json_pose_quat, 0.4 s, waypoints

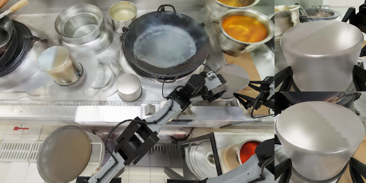R 422 -452 150, 70 61 -37, 67 -74 5, 87. L 449 -344 151, 37 -91 -17, -93 -37 -3, 88. Camera 152 -2 709, 42 5 -91, 2 -100 -5
{"right": {"position": [0.422, -0.452, 0.150], "rotation": [0.184, -0.765, -0.312, -0.533], "gripper": 0.087}, "left": {"position": [0.449, -0.344, 0.151], "rotation": [0.352, 0.627, -0.437, 0.540], "gripper": 0.088}}

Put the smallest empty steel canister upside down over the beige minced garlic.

{"right": {"position": [0.425, -0.445, 0.136], "rotation": [0.195, -0.763, -0.315, -0.531], "gripper": 0.086}, "left": {"position": [0.443, -0.347, 0.134], "rotation": [0.365, 0.624, -0.445, 0.528], "gripper": 0.086}}
